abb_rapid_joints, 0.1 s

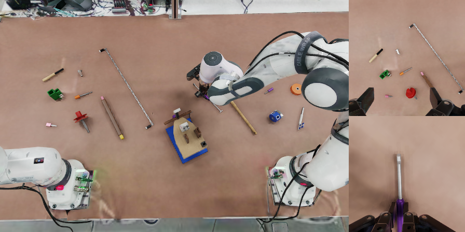R joints 30 28 12 -124 -20 152 19, 414 -146 16, 4 -3 -100, 64 -77 5, 13. L joints 4 -6 -9 -91 0 87 3, 524 496 513, 3 2 -100, -10 -99 -3, 84. Camera -85 18 1042, 34 0 -94, -1 -100 -1
T_ROB_R: MoveAbsJ [29.6,28.1,12.1,-123.7,-20.2,151.7,18.9], vmax, fine, tool0;
T_ROB_R: g_MoveTo 12.8;
T_ROB_L: MoveAbsJ [4.4,-5.9,-8.6,-90.8,0.3,87.4,2.6], vmax, fine, tool0;
T_ROB_L: g_MoveTo 84.4;

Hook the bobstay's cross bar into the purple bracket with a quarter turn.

T_ROB_R: MoveAbsJ [29.1,27.5,12.7,-124.0,-19.8,151.2,18.5], vmax, fine, tool0;
T_ROB_R: g_MoveTo 0.1;
